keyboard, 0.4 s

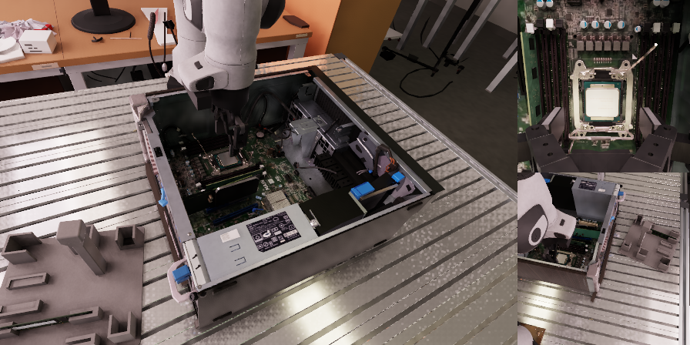R -19 438 472, 0 100 0, -45 1 89, 69. Camera 525, 9 75 66, 99 -12 0

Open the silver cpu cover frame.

> d11 s22 x1
